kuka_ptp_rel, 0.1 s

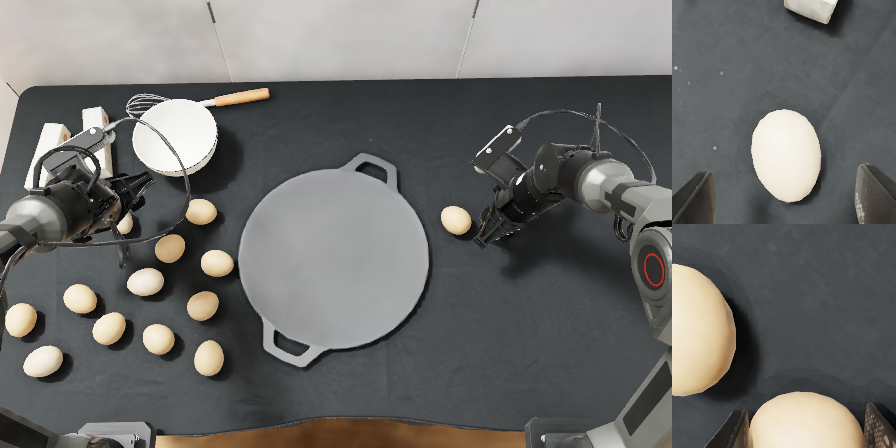R joints 6 112 -58 10 32 -46, 353 -247 26, 13 12 -98, 69 -72 0, 46. L joints -4 101 -47 40 26 -75, 352 345 79, 34 26 -90, 59 -80 0, 59. Camera -2 -8 866, 38 2 -92, -1 -100 -2

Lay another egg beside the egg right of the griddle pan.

R: PTP_REL {A1 0.07, A2 -0.66, A3 -0.61, A4 -0.53, A5 1.19, A6 0.59}
R: GRIP(58.9)
L: PTP_REL {A1 0.21, A2 1.29, A3 -0.40, A4 1.20, A5 -0.60, A6 -1.15}
L: GRIP(58.4)
